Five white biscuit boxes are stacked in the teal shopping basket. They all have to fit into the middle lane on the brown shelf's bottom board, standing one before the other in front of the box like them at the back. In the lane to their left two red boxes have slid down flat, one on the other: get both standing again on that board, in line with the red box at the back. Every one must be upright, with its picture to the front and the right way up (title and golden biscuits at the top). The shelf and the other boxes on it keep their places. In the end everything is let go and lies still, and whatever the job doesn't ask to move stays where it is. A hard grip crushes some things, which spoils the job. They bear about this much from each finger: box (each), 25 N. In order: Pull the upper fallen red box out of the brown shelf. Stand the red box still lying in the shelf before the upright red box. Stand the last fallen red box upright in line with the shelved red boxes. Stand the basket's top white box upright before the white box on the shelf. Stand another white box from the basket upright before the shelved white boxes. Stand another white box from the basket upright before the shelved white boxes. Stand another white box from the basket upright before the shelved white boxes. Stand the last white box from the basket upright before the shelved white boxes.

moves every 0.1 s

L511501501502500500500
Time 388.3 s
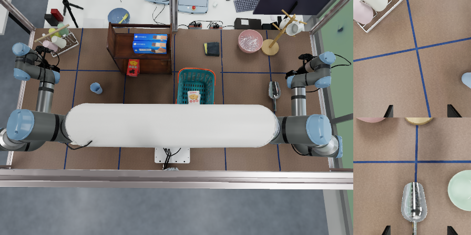C578 R702847401488599502599512501087 L288841407501600505598500481088

L522503501504499499500
L544505502508499499500
L562508502511499498500
L582510503515498498500
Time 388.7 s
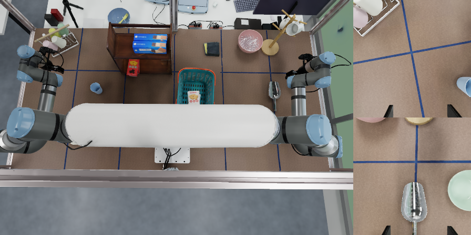C578 R702847401488599502599512501087 L297843408501599510598501481088

L597511503517498497500
L607512504519497497500
L614512504520497496500
L617513504521497496500
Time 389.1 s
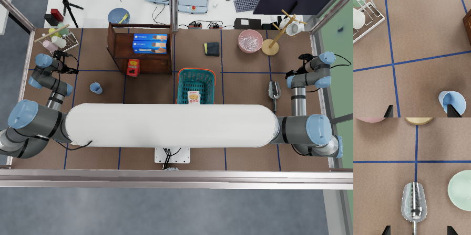C578 R702847401488599502599512501087 L317845409502597523599502483088

L618513504521497496500
L618515504521498496500
L618517504521498496500
L617520505520498496500
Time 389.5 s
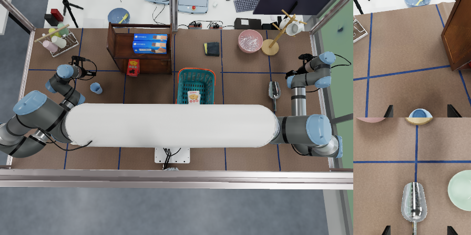C578 R702847401488599502599512501087 L345849410503592540599502486088

L617523505520497496500
L616528507519497496500
L615531507519498496500
L613536508518498496500
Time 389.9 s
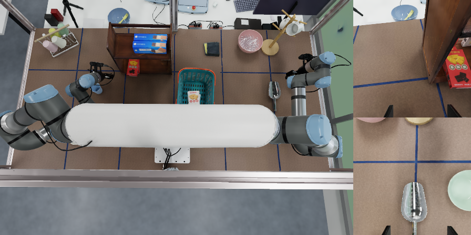C578 R702847401488599502599512501087 L376857412505583556599502488088

L611539508517498496500
L600541508515498497500
L591541508513498497500
L573534506510499498500
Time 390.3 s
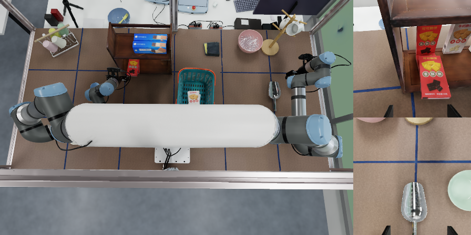C578 R702847401488599502599512501087 L401866414506575566600501490088

L558528505508499498500
L539519503505499499500
L524512502503499499500
L513507501
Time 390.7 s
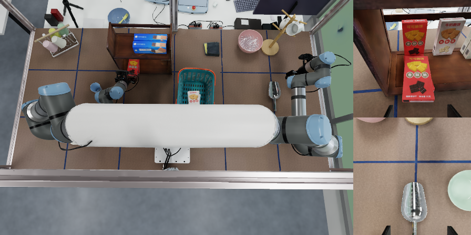C578 R702847401488599502599512501087 L412872415507571570600500491088

L506503501
L503502500
hold
hold
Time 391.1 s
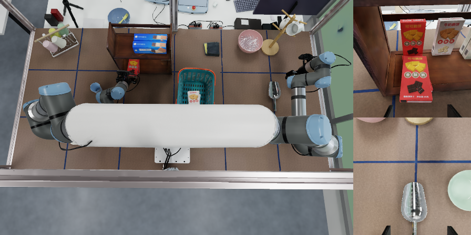C578 R702847401488599502599512501087 L413872415506571570600500491088

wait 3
L500505508
L500509517
L501518532500501500500
L501525544
L502529551
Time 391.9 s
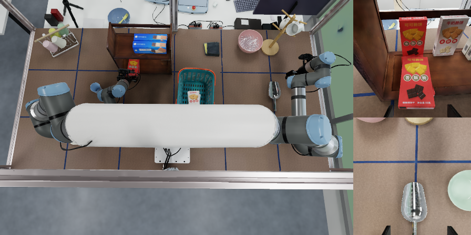C578 R702847401488599502599512501087 L413876421507571570600500491088

L502531555
L502526548
L501522541
L501514529
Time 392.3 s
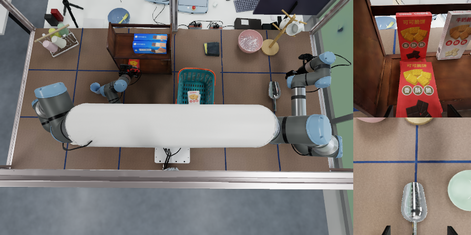C578 R702847401488599502599512501087 L414883433507571570600500491088

L500509518
L500504510
L500501505
L500500503
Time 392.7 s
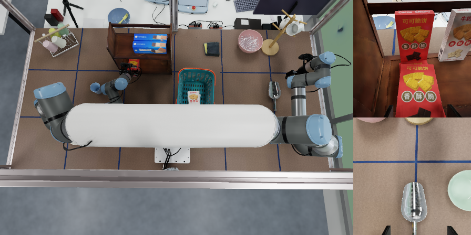C578 R702847401488599502599512501087 L414885436507571570600500491088

L500499502
hold
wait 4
L500506506
L501512512
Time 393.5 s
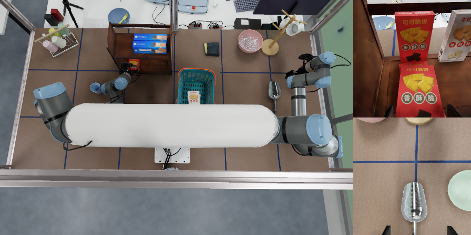C578 R702847401488599502599512501087 L414885437507571570600500490088

L501514513
L501513512
L500509508500500501487
L500505504500500501487
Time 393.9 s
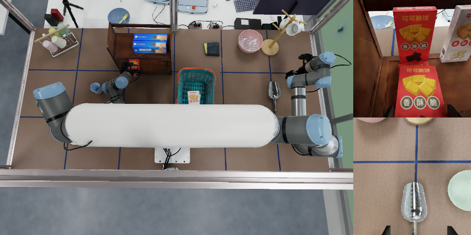C578 R702847401488599502599512501087 L414888439507571570600500490088

L500502502500500501487
hold
L499497493500500500495
L498493486
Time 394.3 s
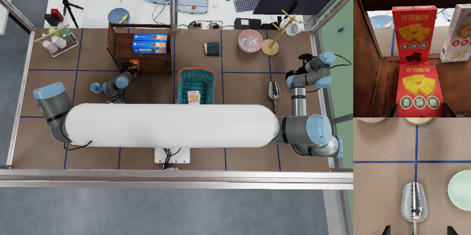C578 R702847401488599502599512501087 L414888440507571570600500490075

L496493467
L495494449500499500500
L488495428500498500500
L481496411500497500500
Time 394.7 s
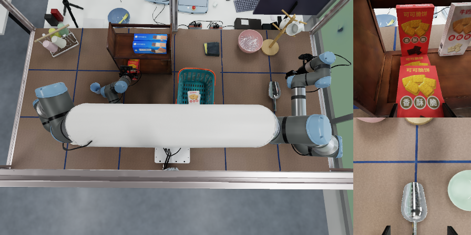C578 R702847401488599502599512501087 L413887432506571570600500491075

L466497406500495500500
L453498406500495500500
L449502418500495500500
L450506430500496500500
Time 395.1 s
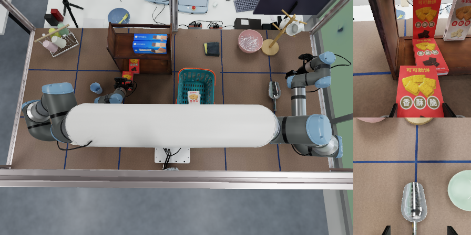C578 R702847401488599502599512501087 L403887407503571570600501495075

L457513443500497499500
L464519452
L470525459500498499500
L475529463
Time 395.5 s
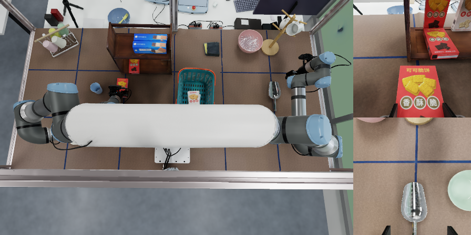C578 R702847401488599502599512501087 L393891395502571571600500497075

L480530471
L485528478
L491520486
L494513491
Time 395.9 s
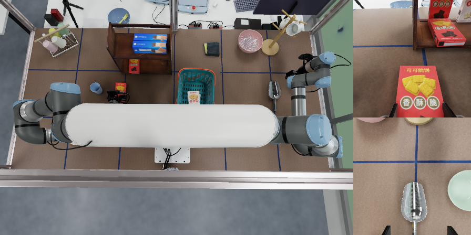C578 R702847401488599502599512501087 L389898389501571571600500498075

L497507495
L498503497
L499501498
hold
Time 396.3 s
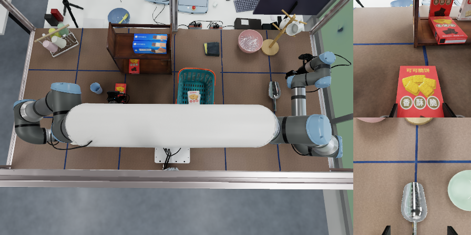C578 R702847401488599502599512501087 L389899389501571571600500498075

hold
hold
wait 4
L501500501501500500513
L501501501501500500513
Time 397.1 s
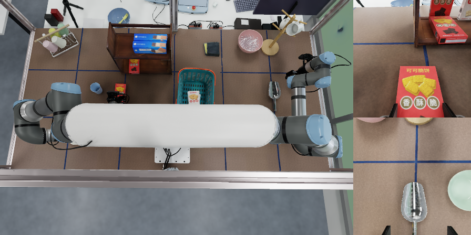C578 R702847401488599502599512501087 L389899388501571571600500498075

L501491501500500500513
L500481500500500500513
L506473505500499500505
L510468509
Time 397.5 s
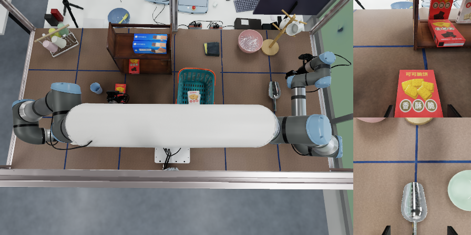C578 R702847401488599502599512501087 L390895389501571571600500498088

L525472522
L539476534500498500500
L554480549500497500500
L565482561500497500500
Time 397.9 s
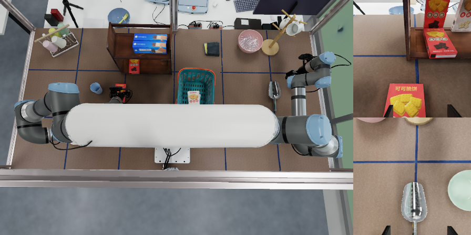C578 R702847401488599502599512501087 L398889396500570571600500500088

L561486576500497500500
L554489587500497501500
L540493596
L529495602500497500500
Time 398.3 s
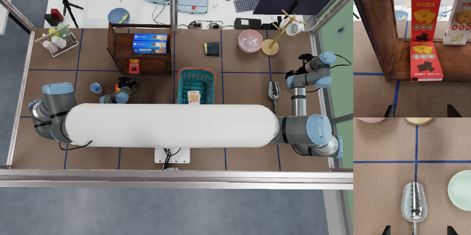C578 R702847401488599502599512501087 L411887415498570571600500502088

L519500596
L512504589
L507510572
L503514556
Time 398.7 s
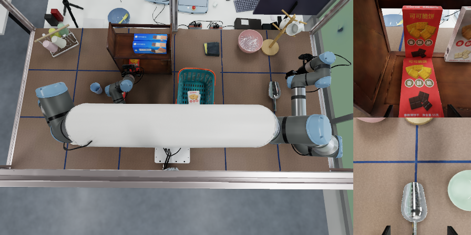C578 R702847401488599502599512501087 L415887435497570571600500504088

L501512537
L500509523
L500506513
L500503507
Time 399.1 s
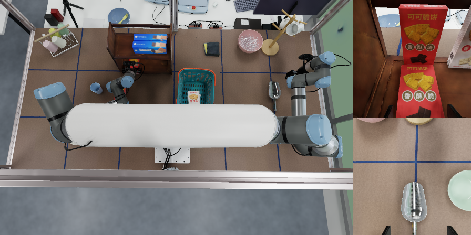C578 R702847401488599502599512501087 L415890443497570571600500504088

L500502504
L500501502
hold
hold
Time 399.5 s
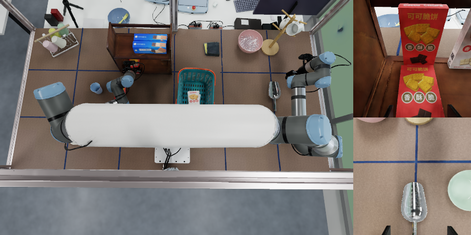C578 R702847401488599502599512501087 L415891444497570571600500504088

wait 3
L500506505
L499512511499499501500
L499514512
L499514512
L500509508500500500487
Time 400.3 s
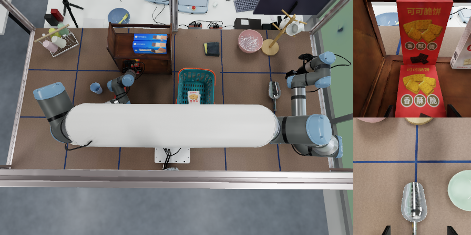C578 R702847401488599502599512501087 L415893446496571571600500505088

L500504504500500500487
L500502502500500500487
hold
L500495494500500500495
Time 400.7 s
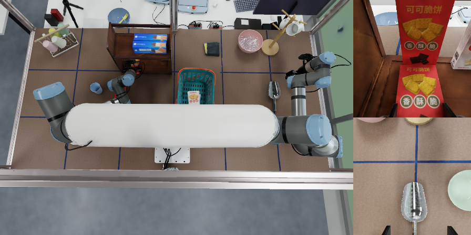C578 R702847401488599502599512501087 L415894447496571571600500505075

L499490487
L497484470
L496480454
L494475433500501500500
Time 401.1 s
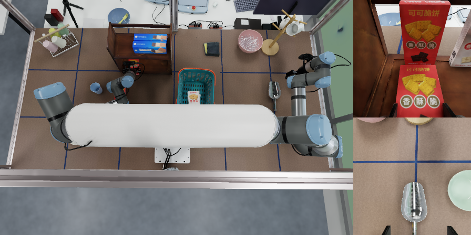C578 R702847401488599502599512501087 L415892443496571571600500505075

L492470416
L484475404500502500500
L476481396500503500500
L463497399500503500500
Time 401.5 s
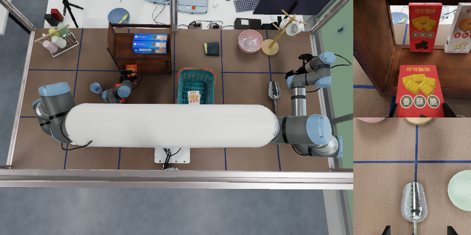C578 R702847401488599502599512501087 L412886423497571571600500504075

L453510403500504500500
L451517417500504500500
L452520429500503500500
L455517443
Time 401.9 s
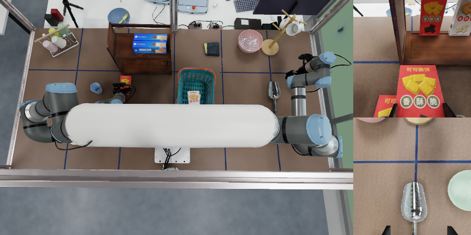C578 R702847401488599502599512501087 L400889399499571571600501500075

L457514454500502499500
L465512467
L473512477
L482510486
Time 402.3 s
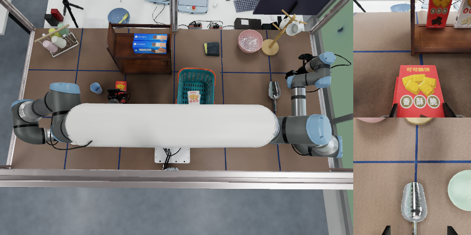C578 R702847401488599502599512501087 L391892390501571571600500499075

L489507492
L494504495
L496502497
L498501498
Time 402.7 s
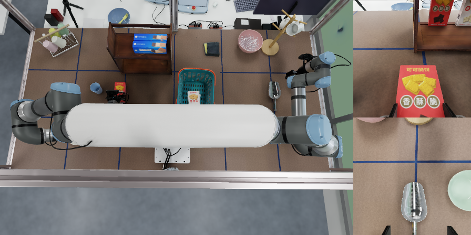C578 R702847401488599502599512501087 L389893389501571571600500499075

L498501499
hold
hold
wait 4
L501500500500500500513
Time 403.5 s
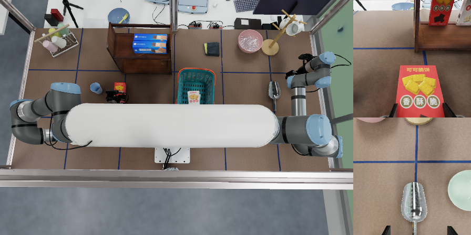C578 R702847401488599502599512501087 L389894388501571571600500499075

L501501501500500500513
L501501500495500501513
L501501500489500501513
L501501500479500501505
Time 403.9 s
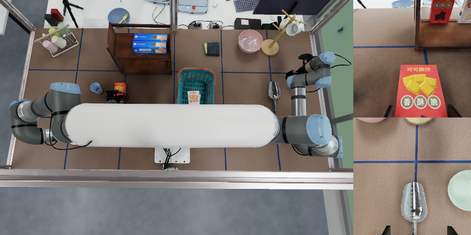C578 R702847401488599502599512501087 L388894388500574568600500499088

L502500499470500500500
L501499498461500500500
L502498497454500500500
L502497496450500499500
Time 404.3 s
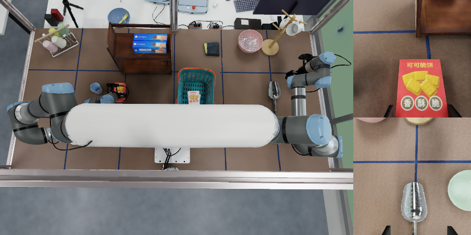C578 R702847401488599502599512501087 L388895388499590543600502499088

L502497496447500499500
L503497496447500499500
L502497497446499499500
L503496498450499499500
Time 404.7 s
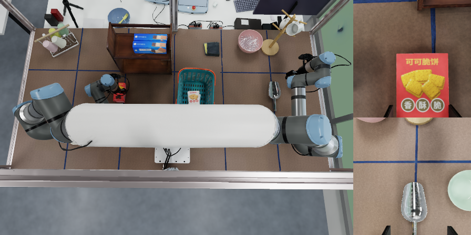C578 R702847401488599502599512501087 L388896387498600500600502498088

L504495499454499499500
L504495500463499498500
L504496500471499498500
L504496501481499498500
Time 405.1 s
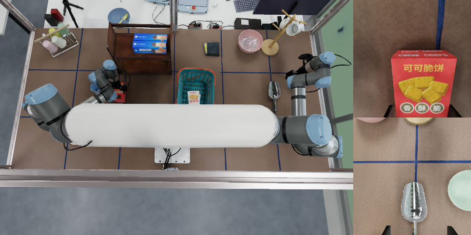C578 R702847401488599502599512501087 L388896386498595469600502497088

L503497501488499499500
L502498501494499499500
L501499501497499500500
hold
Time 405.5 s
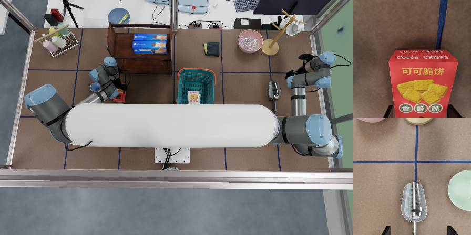C578 R702847401488599502599512501087 L388895386499591460600501498088

hold
hold
hold
hold
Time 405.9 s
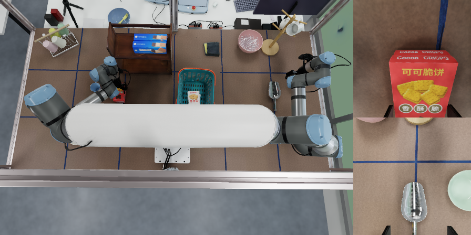C578 R702847401488599502599512501087 L389895387499591459600501499088

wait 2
L500502500500501500500
L500504501
L499504501500502500487
L500503500500501500487
L500502500500501500487
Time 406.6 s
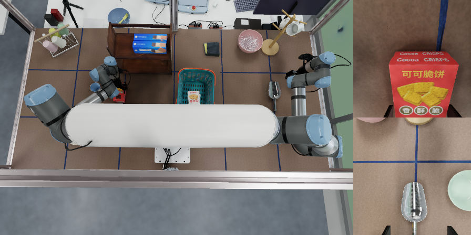C578 R702847401488599502599512501087 L388896387499591459600501498088

hold
L501492500501501500495
L501484500
L503473505511500500500
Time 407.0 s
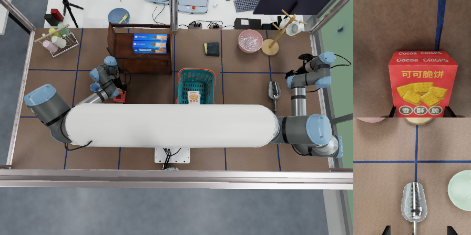C578 R702847401488599502599512501087 L389895387498592460600501497075

L504464510521500499500
L507456520536499499500
L512449528549499499500
L520453541559499498500
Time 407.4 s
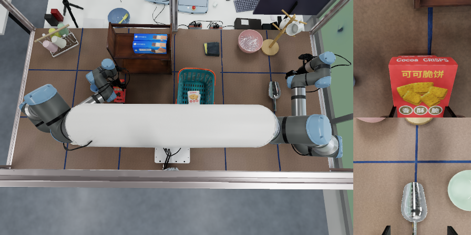C578 R702847401488599502599512501087 L389887390498598479600501497075

L527458553565499498500
L535469568569499497500
L541478578571499496500
L546485588570499496500
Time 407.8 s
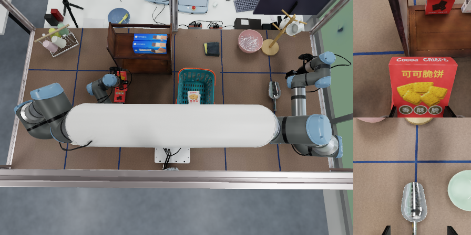C578 R702847401488599502599512501087 L397879407499592540600503497075

L549490593569500496500
L547494589561499497500
L545496584554499497500
L537497568542499498500
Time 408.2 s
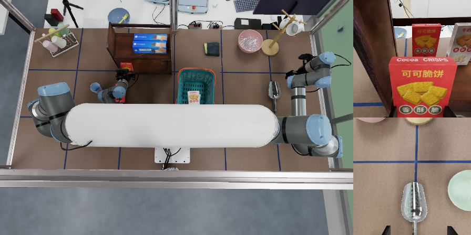C578 R702847401488599502599512501087 L409878429501559581600501498075

L530498554532499498500
L519499535520500499500
L512499521512500499500
L506499511506500500500
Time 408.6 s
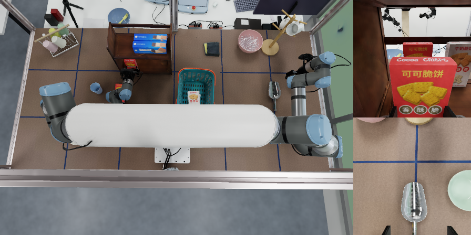C578 R702847401488599502599512501087 L414878440501541591600500498075

L503499505503500500500
L501500502
L501500501
hold
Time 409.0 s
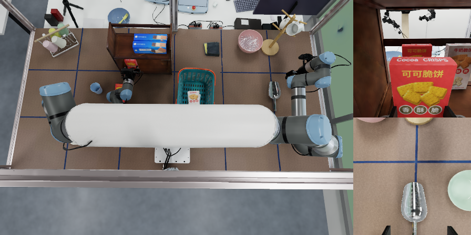C578 R702847401488599502599512501087 L415878441501539592600500498075

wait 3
L500500510
L500501521
L500502540
L499502555501500500500
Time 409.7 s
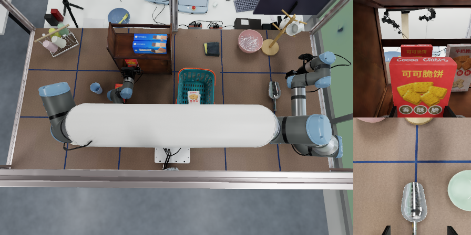C578 R702847401488599502599512501087 L415879445501539592600500498075

L499502562
L499502564
L499502557
L500502549
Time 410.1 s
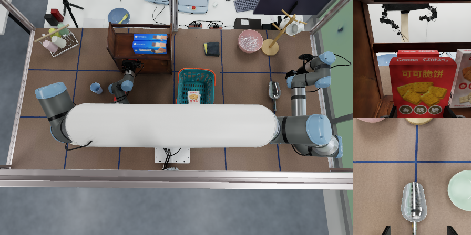C578 R702847401488599502599512501087 L415879459501538592600500498075

L500504535
L499505522
L499506513
L499507507
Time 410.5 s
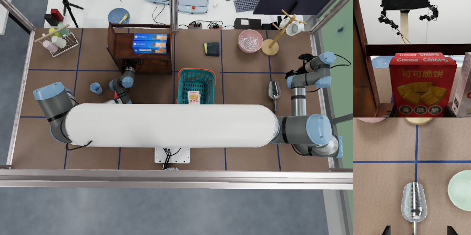C578 R702847401488599502599512501087 L415881466501538592600500498075

L499505504
L499503502
hold
hold
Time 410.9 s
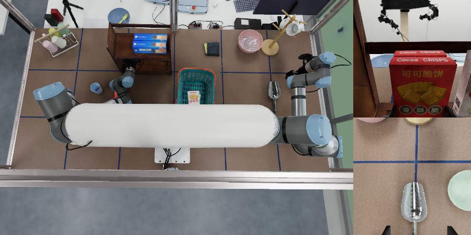C578 R702847401488599502599512501087 L415882466501538592600500498075

hold
hold
L500500501501500500513
L500500502501500500513
L500500502501500500513
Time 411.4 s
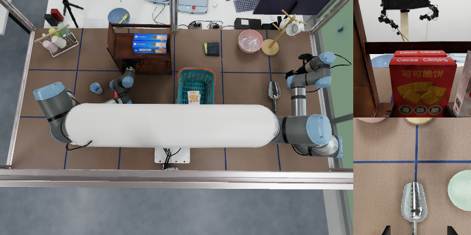C578 R702847401488599502599512501087 L415882466501538593600500498079

L500500501500500500513
L500500490500500500505
L500499479
L499498462
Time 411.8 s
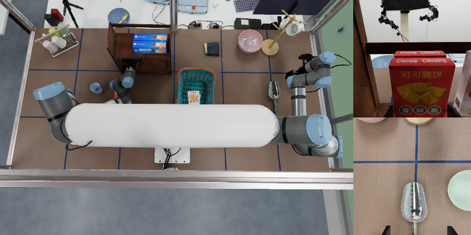C578 R702847401488599502599512501087 L415881465501537593600500498088

L499497448
L499494429
L499492414
L490493402491500500500
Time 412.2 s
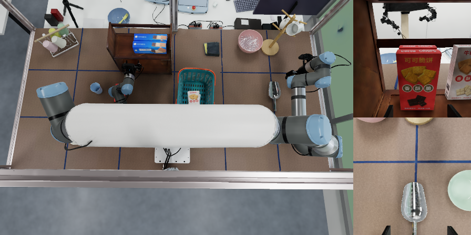C578 R702847401488599502599512501087 L415881450501538593600500498088

L481495395482500500500
L468500393469500500500
L457504392458500500500
L451510395447500501500
